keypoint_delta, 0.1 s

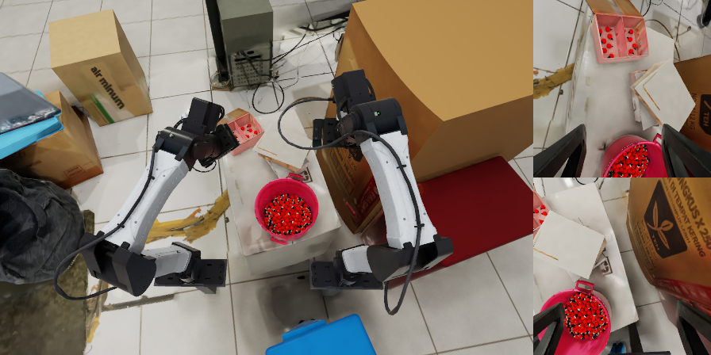R 171 610 438, 2 88 48, 100 0 -4, 98. L -129 677 464, 19 81 55, 83 -43 35, 65. Camera 914, -2 88 47, 100 2 0

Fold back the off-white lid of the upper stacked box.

L527516506490484516525494508
